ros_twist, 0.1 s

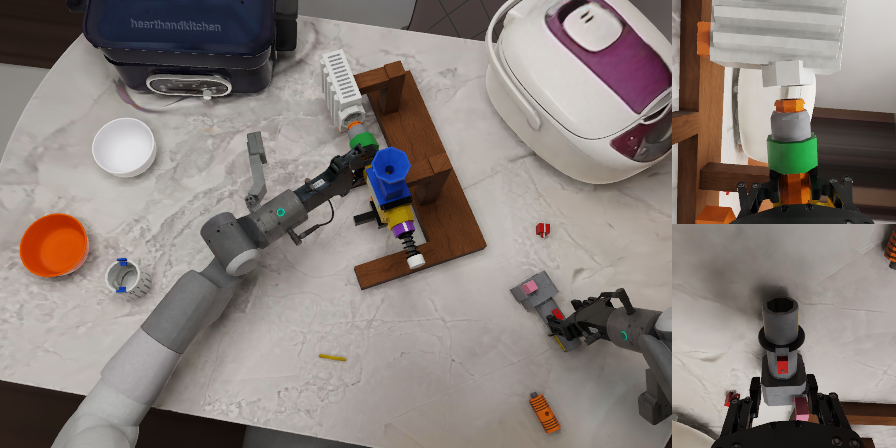R 365 -316 81, 24 19 -95, -63 77 -1, 43. L 549 38 150, 71 -71 -5, 13 5 99, 26. Camera 178 29 949, 30 5 -95, 16 -99 0

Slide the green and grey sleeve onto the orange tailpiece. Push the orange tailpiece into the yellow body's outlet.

right_twist: {linear: {x: 0.000, y: 0.000, z: 0.000}, angular: {x: 0.00, y: 0.00, z: 0.00}}
right_gripper: {position: 0.044}
left_twist: {linear: {x: -0.017, y: -0.012, z: 0.001}, angular: {x: 0.00, y: 0.00, z: 0.00}}
left_gripper: {position: 0.000}
